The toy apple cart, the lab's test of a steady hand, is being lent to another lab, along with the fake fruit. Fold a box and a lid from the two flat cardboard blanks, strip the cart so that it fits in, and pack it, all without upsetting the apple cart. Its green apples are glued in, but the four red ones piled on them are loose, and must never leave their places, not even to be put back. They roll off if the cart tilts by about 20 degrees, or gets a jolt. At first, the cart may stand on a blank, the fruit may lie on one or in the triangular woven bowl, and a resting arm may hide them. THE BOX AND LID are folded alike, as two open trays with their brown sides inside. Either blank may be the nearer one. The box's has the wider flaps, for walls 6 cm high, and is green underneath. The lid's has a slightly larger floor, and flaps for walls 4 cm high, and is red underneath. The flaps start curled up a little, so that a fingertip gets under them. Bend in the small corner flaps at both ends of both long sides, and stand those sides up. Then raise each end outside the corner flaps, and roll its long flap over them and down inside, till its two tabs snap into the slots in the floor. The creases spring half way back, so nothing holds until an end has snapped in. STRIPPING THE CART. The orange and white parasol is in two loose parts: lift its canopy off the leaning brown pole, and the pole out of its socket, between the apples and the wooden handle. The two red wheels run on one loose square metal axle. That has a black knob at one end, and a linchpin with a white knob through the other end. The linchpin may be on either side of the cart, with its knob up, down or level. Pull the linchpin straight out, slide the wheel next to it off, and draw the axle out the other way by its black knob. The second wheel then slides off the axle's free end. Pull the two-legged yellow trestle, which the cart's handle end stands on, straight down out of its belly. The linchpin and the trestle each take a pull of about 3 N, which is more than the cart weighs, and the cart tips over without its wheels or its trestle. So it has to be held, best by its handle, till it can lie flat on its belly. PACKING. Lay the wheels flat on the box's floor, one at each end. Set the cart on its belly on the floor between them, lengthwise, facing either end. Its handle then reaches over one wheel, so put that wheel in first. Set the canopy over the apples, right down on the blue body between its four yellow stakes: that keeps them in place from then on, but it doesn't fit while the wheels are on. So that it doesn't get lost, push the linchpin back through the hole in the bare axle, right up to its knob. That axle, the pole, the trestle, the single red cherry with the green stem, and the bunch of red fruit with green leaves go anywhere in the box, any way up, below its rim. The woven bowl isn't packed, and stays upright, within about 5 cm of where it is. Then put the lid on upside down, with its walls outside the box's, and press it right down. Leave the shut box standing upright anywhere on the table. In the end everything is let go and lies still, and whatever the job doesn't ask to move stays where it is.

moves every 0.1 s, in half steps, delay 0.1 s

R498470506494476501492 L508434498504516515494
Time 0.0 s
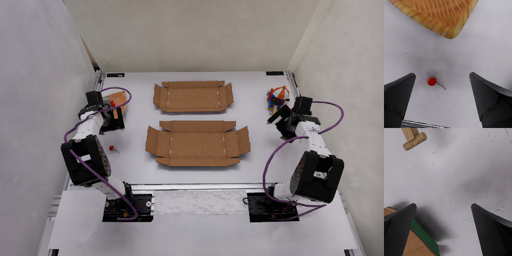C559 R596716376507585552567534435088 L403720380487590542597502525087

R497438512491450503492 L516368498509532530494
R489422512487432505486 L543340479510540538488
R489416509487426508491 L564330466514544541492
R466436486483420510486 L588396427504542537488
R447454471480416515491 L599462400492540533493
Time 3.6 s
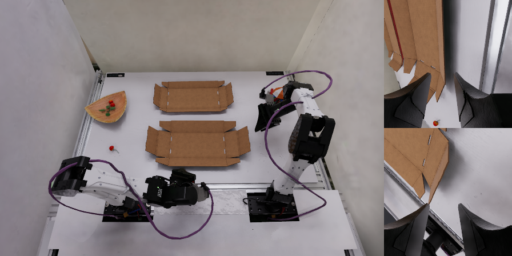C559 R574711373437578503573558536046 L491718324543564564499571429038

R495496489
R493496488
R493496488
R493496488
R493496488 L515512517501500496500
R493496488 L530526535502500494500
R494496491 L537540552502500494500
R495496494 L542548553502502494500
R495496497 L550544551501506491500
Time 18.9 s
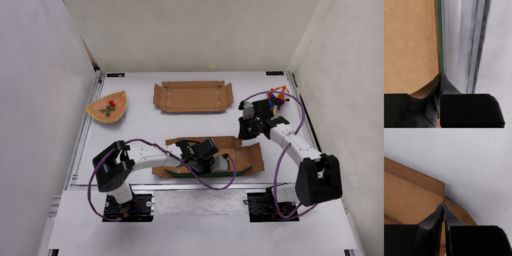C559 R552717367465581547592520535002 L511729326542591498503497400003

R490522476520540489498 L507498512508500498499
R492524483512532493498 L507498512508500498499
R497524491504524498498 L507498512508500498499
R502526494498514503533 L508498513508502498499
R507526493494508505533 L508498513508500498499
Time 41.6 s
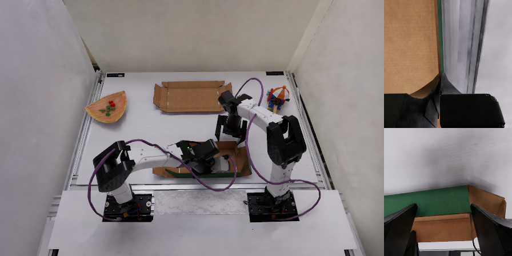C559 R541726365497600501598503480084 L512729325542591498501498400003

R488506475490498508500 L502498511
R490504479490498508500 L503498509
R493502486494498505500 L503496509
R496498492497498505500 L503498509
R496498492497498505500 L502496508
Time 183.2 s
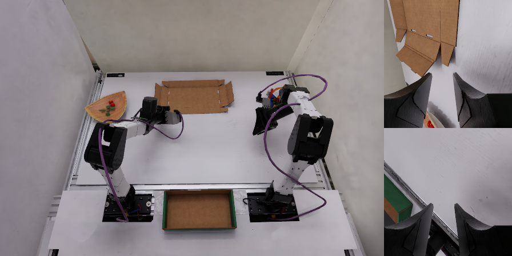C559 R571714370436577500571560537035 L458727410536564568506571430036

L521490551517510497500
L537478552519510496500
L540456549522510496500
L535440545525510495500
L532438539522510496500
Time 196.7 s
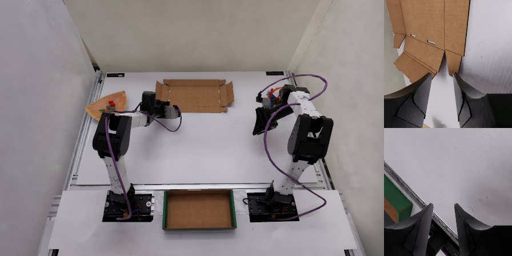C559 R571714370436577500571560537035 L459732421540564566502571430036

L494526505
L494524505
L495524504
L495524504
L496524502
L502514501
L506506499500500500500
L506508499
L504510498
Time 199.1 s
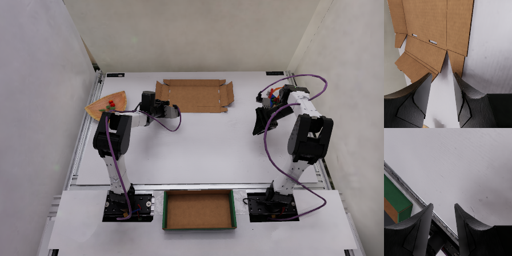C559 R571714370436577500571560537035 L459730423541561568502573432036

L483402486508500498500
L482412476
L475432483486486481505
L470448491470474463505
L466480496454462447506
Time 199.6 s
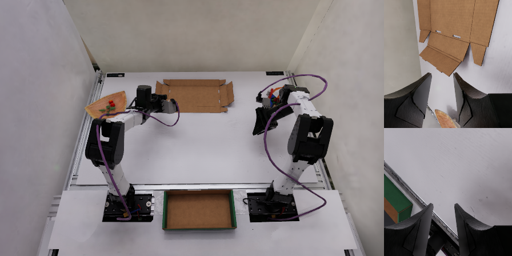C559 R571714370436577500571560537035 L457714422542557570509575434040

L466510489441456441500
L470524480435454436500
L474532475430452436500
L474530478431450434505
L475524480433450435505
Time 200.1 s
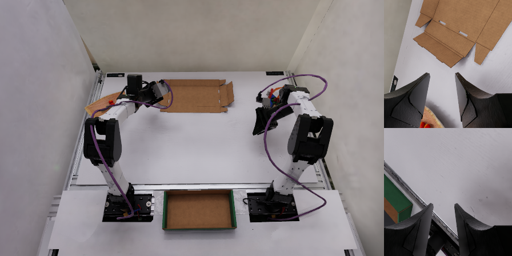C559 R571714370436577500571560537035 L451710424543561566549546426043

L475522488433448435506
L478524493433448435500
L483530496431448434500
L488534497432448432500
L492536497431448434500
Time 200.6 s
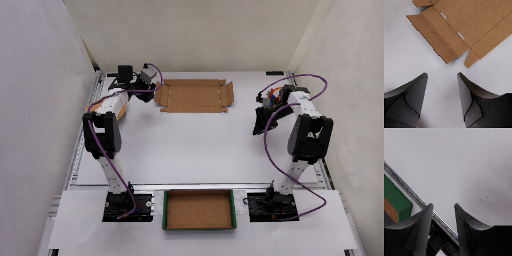C559 R571714370436577500571560537035 L446709427546564561579501439049

L496536499431448434500
L499532502433448435505
L501530503433448435505
L501528503433448435500
L498526506435448436500
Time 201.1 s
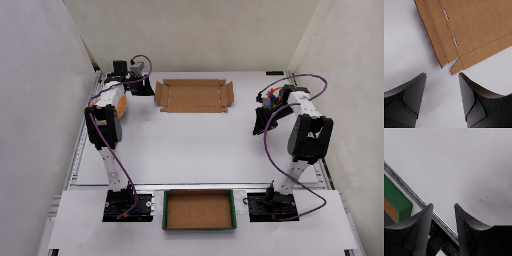C559 R571714370436577500571560537035 L445713432551566556586460469053

L498524506448462452500
L496524507464476468500
L498520503476490481500
L499518502485496487500
L498514496488498492500
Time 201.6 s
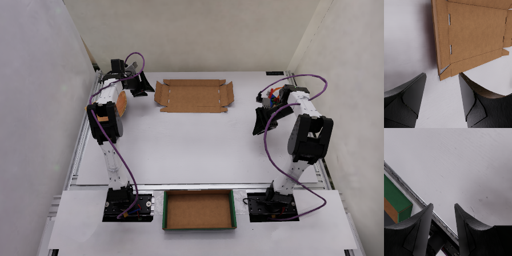C559 R571714370436577500571560537035 L444715436554566552579439495053

L497514493490500493500
L497514491490500493500
L497514491490500493500
L500528486489500495500
L504542481486502495500
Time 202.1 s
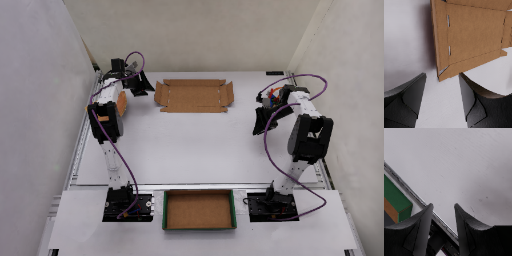C559 R571714370436577500571560537035 L445715436555566552579438495053

L504542481486502495500
L504542481486502495500
L502540482486502495500
L502536482488502497500
L501530484488502497500
L501522484491502496500
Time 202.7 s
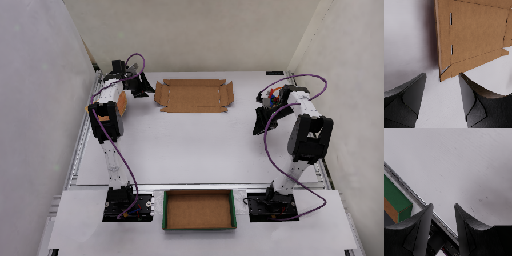C559 R571714370436577500571560537035 L445718436555567550578438497053

L502516487492500497500
L502516487492500497500
L502516487492500497500
L501512488494502498500
L501512488494502498500
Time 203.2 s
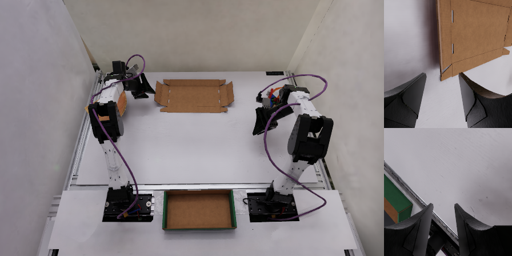C559 R571714370436577500571560537035 L445719435555567549578438498053

L501512491494502498500
L501512491494500498500
L501510491494500498500
L501510491494502498500
L501510491494500498500
L501510491494500498500
L501510491495500497500
L501510491
L501510491
L500506493
L501506496
L501504496
L499504494
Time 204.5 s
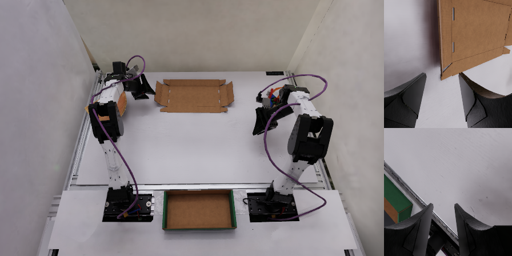C559 R571714370436577500571560537035 L445720434556568548578437498053

L499504494
L499504494
L499504497
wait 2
L503500514502498501500
L506498531505496503500
L513508538505494503500
L518514541505496506500
L520520538505496506500
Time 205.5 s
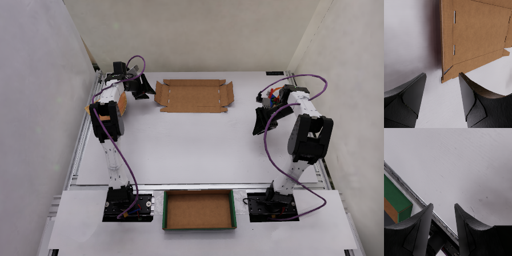C559 R571714370436577500571560537035 L445721436556567549577437499053

L523520537505496506500
L515512532505496506500
L509508530505494506500
L504504529507494507500
L503498528507496507500
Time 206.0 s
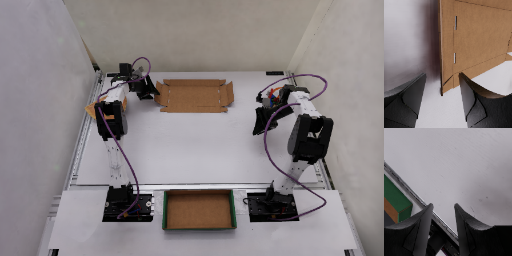C559 R571714370436577500571560537035 L449726439555568548578437500053

L500496524505496506500
L501494520505496506477
L500494514504496505477
L499494512504496505483
L498494513504498505500
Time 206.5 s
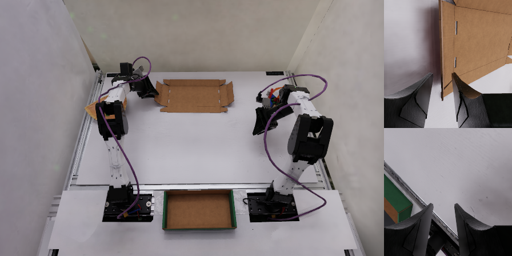C559 R571714370436577500571560537035 L450727441555568549578437500031

L499496512504498505500
L499496512504498505500
L499496512504498505500
L500500507504498505481
L501504503501500506481
L503508499499502504487
L503514495
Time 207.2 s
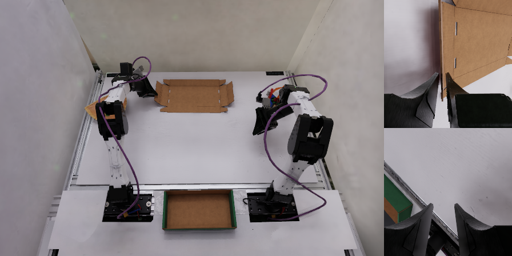C559 R571714370436577500571560537035 L450727441554568550578437500013

L504516491496502502500
L504516491496502502488
L504516491496502502488
L503516492496502502494
L503516492
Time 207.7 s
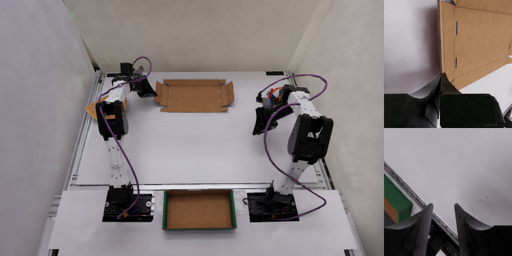C559 R571714370436577500571560537035 L450727441555568550578437500002

L503516492
L503516492
L503516492
L503516492
L501514491
L503514492
L502512494
L502510494
L502508494
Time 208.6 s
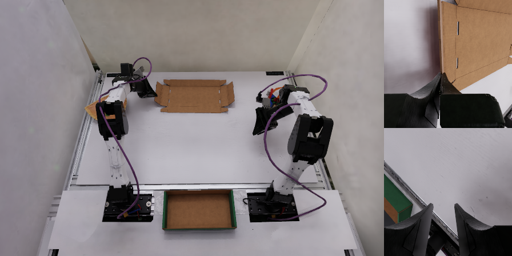C559 R571714370436577500571560537035 L450728441555568549578438499002

L501508496
L502508494
L501506496
L501506496
L501506496
L501506496
L501506496
L501506496
L501506496
L501504496
L502502497
L502502497
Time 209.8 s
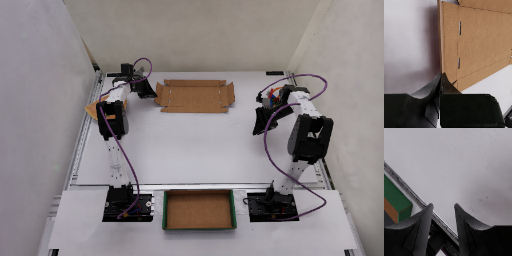C559 R571714370436577500571560537035 L450728440554568549579438499002

hold
hold
hold
hold
L499472497517500500499
L502448497533500498499
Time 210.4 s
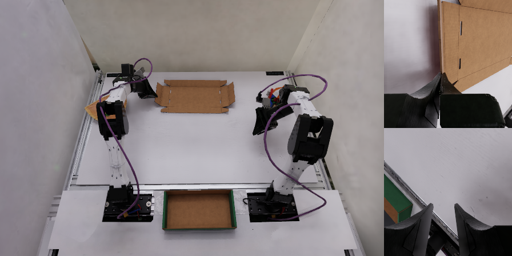C559 R571714370436577500571560537035 L450729440554569548579438499002

L498436492550498498499
L497412498564498498499
L492410512574498497499
L487410523580498499499
L489414524582500497499
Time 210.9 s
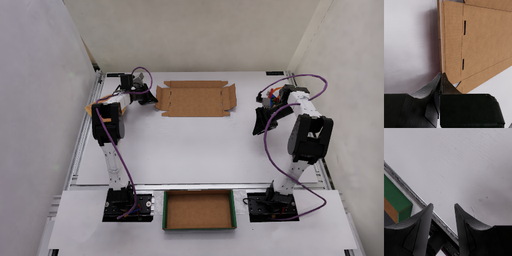C559 R571714370436577500571560537035 L451729432555557561578439488002

L492418519582500497499
L490422515579500498499
L488424511578498500499
L487452505572498501499
L486478500568498500499
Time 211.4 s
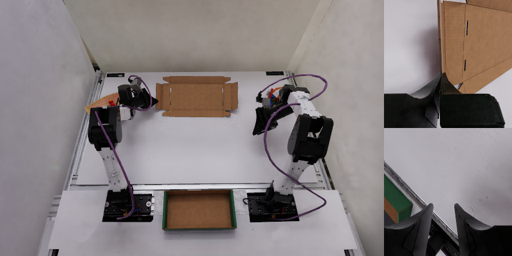C559 R571714370436577500571560537035 L452726430557532576576445466002

L485480494566496499499
L482484490565496501499
L481486492548496501499
L482490498530496501499
L481472496504494505499
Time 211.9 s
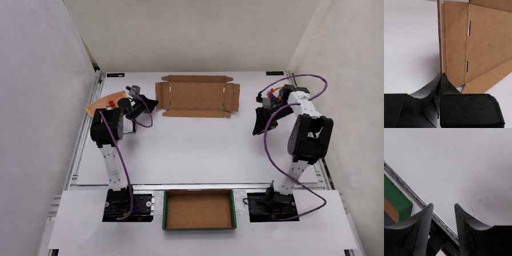C559 R571714370436577500571560537035 L453724428558506581575456450002

L478454493487490508499
L478460468470490509499
L481466446461490507499
L486472428462492506499
L490486416461492505499
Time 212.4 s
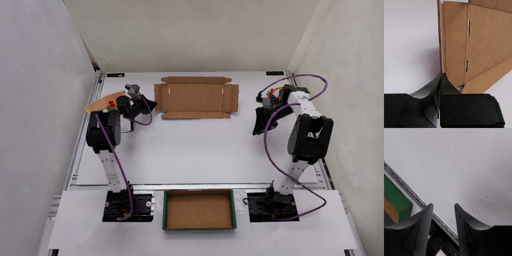C559 R571714370436577500571560537035 L451722421555524580578450462002

L491490431471494504499
L492490429471496504499
L493486428472496503499
L492482437479498503499
L494478431479498503499
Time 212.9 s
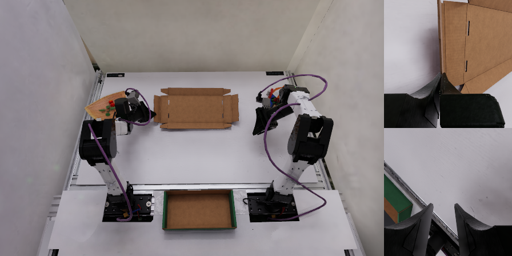C559 R571714370436577500571560537035 L451726406553545572579443478002

L495480429476498503499
L495484436479498503499
L495486429477496501499
L493490425474496502499
L494492433477496501499
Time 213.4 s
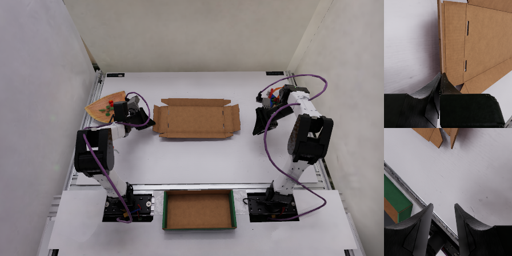C559 R571714370436577500571560537035 L451727392552559562580440490002

L495492429476496500499
L495494429476496500499
L496494432476496500499
L495488436486496500499
L494484448
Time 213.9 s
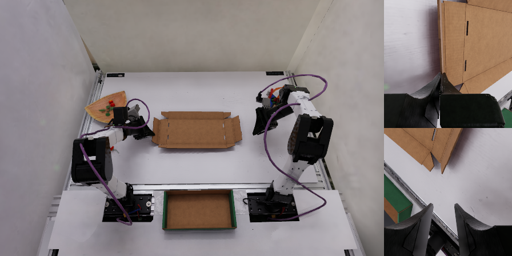C559 R571714370436577500571560537035 L452729378551570550580440503002

L494484452
L494482467507498500499
L493480486510498500499
L491480492512498501499
L492480494512498501499
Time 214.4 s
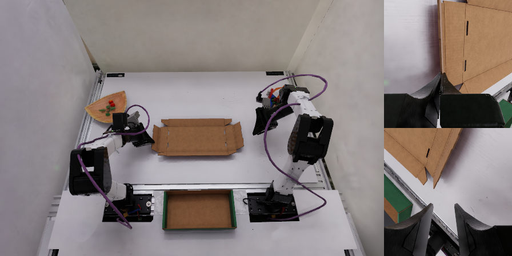C559 R571714370436577500571560537035 L452730370551572548580440505003

L491480492510496500499
L491480492510496500499
L491480499510496500499
L492480504510496500499
L490480510510496500499
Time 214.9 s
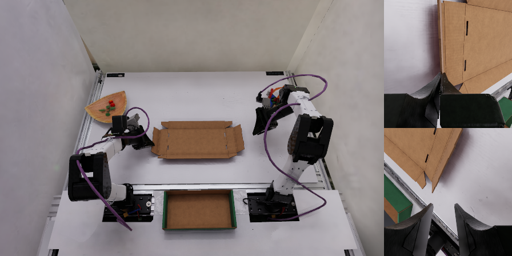C559 R571714370436577500571560537035 L452730366551572547580440505002

L489482512512496501499
L495484511509498497499
L499488512508500496499
L501488513509500494499
L501488513509500494499
L501488513509500494499
L499488512508500496499
L499488512508500496499
L499488512508500496499
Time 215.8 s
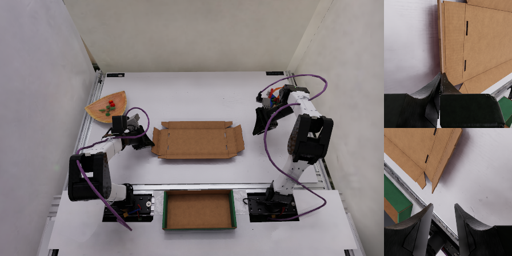C559 R571714370436577500571560537035 L452730366551572547580440505002

L499488512508500496499
L499488512508500496499
L499488512508500496499
L500488510508500496499
L499490509508500496499
L499492509507498497499
L498492506
L500492507
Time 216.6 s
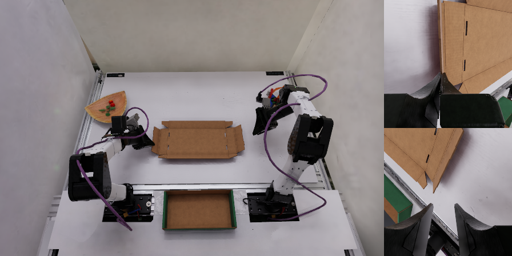C559 R571714370436577500571560537035 L453729367553570548579438504002

L500490507
L498490506
L498490506
L498490506
L500490507
L498490506
L498490506
L501496503503500499517
L500500500500500500517
L500500500500500500515
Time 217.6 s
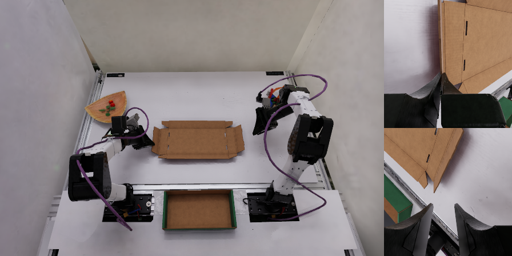C559 R571714370436577500571560537035 L453729367553570549579438503017

hold
L489472502506500502500
L479446503512500501500
L470434494511500502500
L467426488511502502500
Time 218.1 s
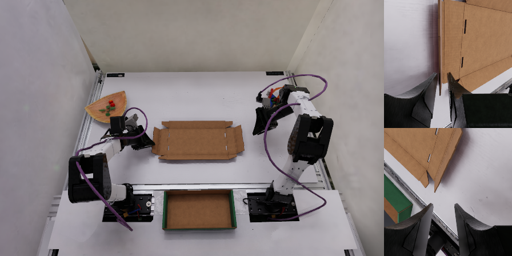C559 R571714370436577500571560537035 L450727366552569550579438504018

L475420483508504503500
L484420474
L495420465502516518505
L504420459503528538505
L522434447506538552506
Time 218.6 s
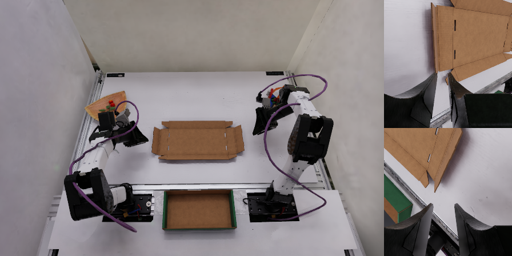C559 R571714370436577500571560537035 L446712364550569553582442497022

L534452436508544563500
L538476427510546567505
L534488429515546571500
L530490438523548569505
L526488448532550567500
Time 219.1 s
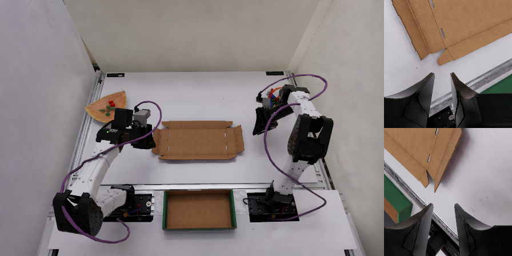C559 R571714370436577500571560537035 L458707352544579542589470465028

L521494451535552565505
L518502452540554566500
L521498459546554560505
L525494464552552555500
L526494469558550549500
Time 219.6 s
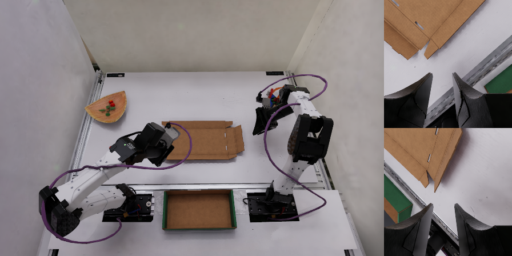C559 R571714370436577500571560537035 L471708337535584541563511423035

L531490473563548546500
L535492480568546539500
L544490489571542531500
L549500502572538525500
L555504508576536520500
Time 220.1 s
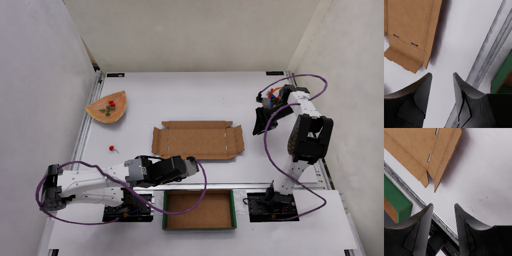C559 R571714370436577500571560537035 L481711326536578552520548414036

L560508519565528511500
L564508524555520504500
L564498527539508495500
L558492525528500490500
L540482520521496487500
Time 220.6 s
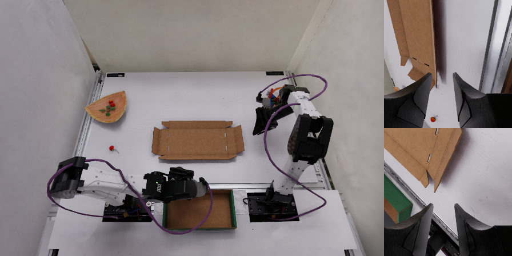C559 R571714370436577500571560537035 L490719327540568562500568426036

L523476516516494487500
L512474515514494490500
L503476514514494493500
L494486513510494500500
L488494511508496503500
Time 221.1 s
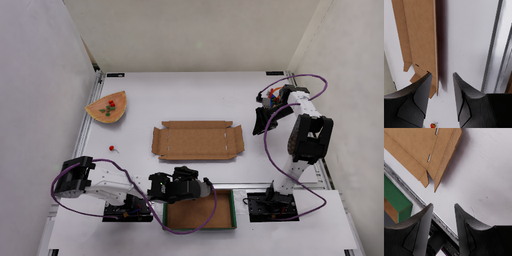C559 R571714370436577500571560537035 L494718327543565563503569427036

L488496511507494504500
L487496508508496503500
L489494509508496503500
L489494509508496503500
L492492509508496503500
L492492509508496503500
L492492509508494503500
L492492509508494503500
L492492509508494503500
L492490509509494501500
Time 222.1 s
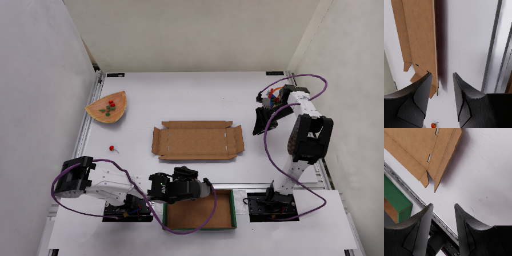C559 R571714370436577500571560537035 L493719327542565563501569428036

L492490509507494500500
L492490509507494500500
L492490509507496500500
L492490509507494500500
L492490509507496500500
L492490509507496500500
L492490509507494500500
L492490509507496500500
L492490509507496500500
L492490509507496500500
L504498527508496498500
L513506545509496494500
L519516561509498494500
L525524566506500495500
L536526558503506495500
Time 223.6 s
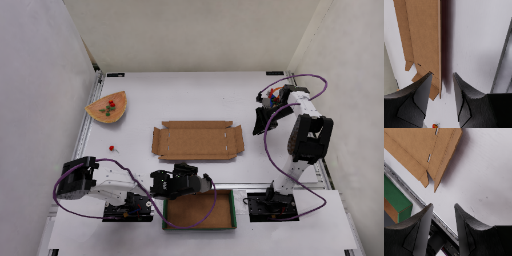C559 R571714370436577500571560537035 L492722335539564566503571430036

L545526555503508492500
L547526549503510492500
L546522543504510491500
L541514535504510491500
L543504529505508489500
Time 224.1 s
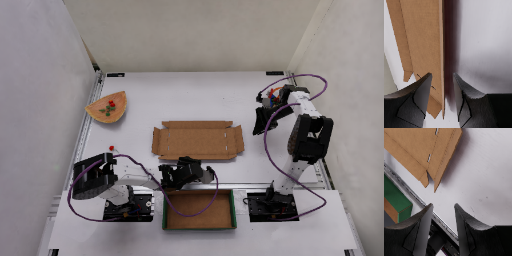C559 R571714370436577500571560537035 L497729344539565565501571430036

L541498525503506488500
L538494523503504488500
L532488517503504488500
L529482515503502488500
L525480510504502491500
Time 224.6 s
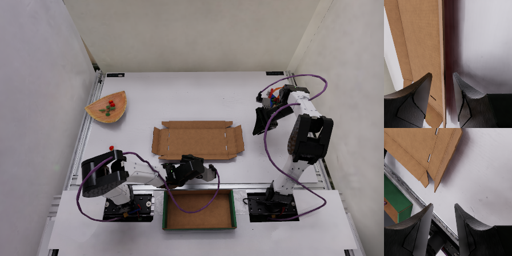C559 R571714370436577500571560537035 L500731346542563565500571430036

L522482507503500492500
L520484509503500492500
L515488506502500494500
L511492505
L507494504501500498500
L503498502
L501502503500500500500
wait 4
L504500508501500498493
L509498516502500494493
L510496514502500494494
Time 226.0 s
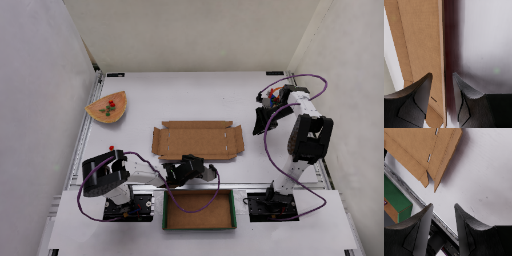C559 R571714370436577500571560537035 L500732347542564565499571430029

L510496514502500494500
L508498513
L507500512
L507500507502500494484
L507500500502500494484
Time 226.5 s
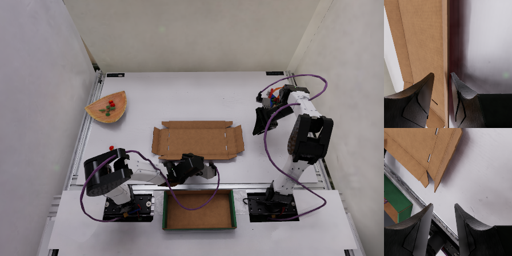C559 R571714370436577500571560537035 L500733350542563565501571430024

L507500497502500494483
L508498498502500497493
L508496498502500494490
L508494498502500494495
L508494498
